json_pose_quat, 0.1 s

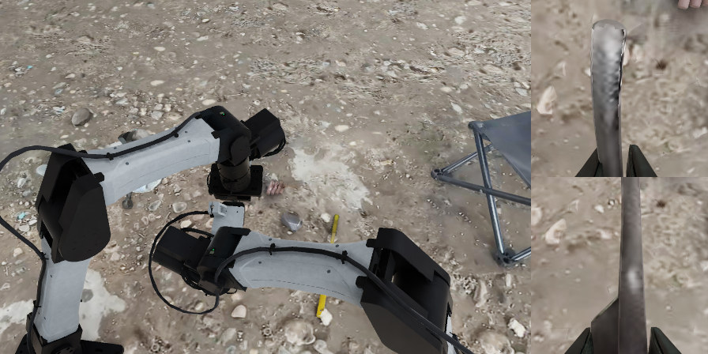R 221 60 97, 66 4 -75, 7 -100 1, 29. L 331 61 113, 20 2 -98, 6 -100 -1, 13. Camera -132 -50 787, 61 7 -79, 11 -99 0
{"right": {"position": [0.221, 0.060, 0.097], "rotation": [0.007, -0.934, -0.035, -0.356], "gripper": 0.029}, "left": {"position": [0.331, 0.061, 0.113], "rotation": [0.007, -0.994, -0.030, -0.102], "gripper": 0.013}}

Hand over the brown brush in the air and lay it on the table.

{"right": {"rotation": [0.008, -0.934, -0.033, -0.356], "gripper": 0.000}, "left": {"position": [0.331, 0.060, 0.113], "rotation": [0.009, -0.994, -0.030, -0.101], "gripper": 0.000}}
